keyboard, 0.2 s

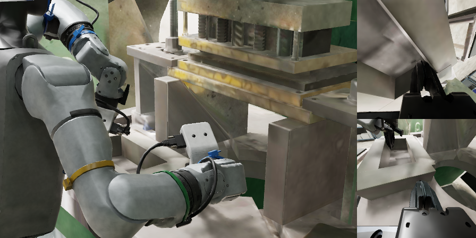R 10 390 809, -34 41 85, 93 1 37, 0. L -175 396 946, -31 95 -4, -95 -31 1, 0. Camera 421, 0 32 95, 100 0 0

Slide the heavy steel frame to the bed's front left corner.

R> a6 w10 q1 L> a7 w9 l1
